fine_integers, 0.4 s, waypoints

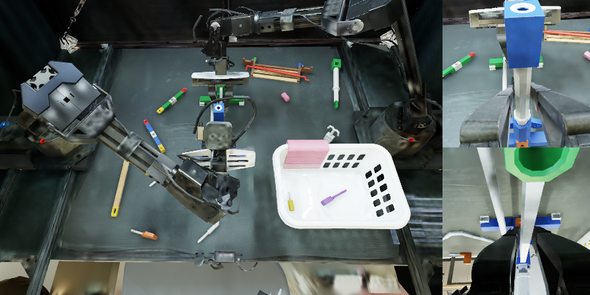R 55 14 74, -50 0 -86, 0 -100 0, 8. L -51 14 147, 97 0 -25, 1 -100 2, 14. Camera -399 -5 674, 50 2 -87, 1 -100 -2
5473,1394,7414,30321,-42,-8200,789,-5077,1416,14685,24778,237,19177,1425

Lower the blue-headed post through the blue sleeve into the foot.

5492,1399,7412,30318,-38,-8193,0,-5063,1429,13578,24768,222,19177,0
